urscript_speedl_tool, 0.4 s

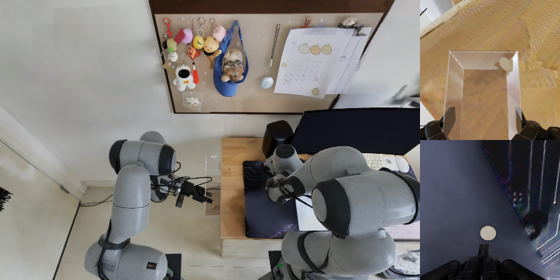R 319 1117 467, 17 98 -1, 7 0 100, 2. L -25 1232 467, 91 29 -28, -2 72 69, 81. Camera 1159, -2 83 56, 100 3 0

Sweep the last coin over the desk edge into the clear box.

speedl(in_tool([0.004, 0.000, 0.031, 0.00, 0.00, 0.00]), a=5) # right
rq_move(249) # right
speedl(in_tool([0.000, 0.000, 0.000, 0.00, 0.00, 0.00]), a=5) # left
rq_move(136) # left
